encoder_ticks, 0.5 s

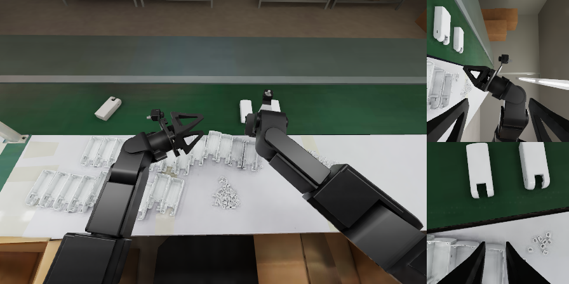R joints -24 15 47 -87 -22 -52 67, 579 -130 85, 48 -7 -87, -14 -99 0, 24. L joints 1 -8 -7 93 97 3 -53, 515 60 186, 49 -87 -1, 0 -1 100, 73. Torso joints 0. Base. Camera 217 28 609, 51 -1 -86, 1 -100 2
1777,2213,2581,1056,1796,1456,2810,24,2057,1961,1971,3110,3155,2083,1441,73,0,0,0,2048

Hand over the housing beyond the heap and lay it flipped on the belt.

1834,2244,2616,939,1877,1367,2877,26,2057,1961,1971,3110,3155,2083,1441,74,0,0,0,2048
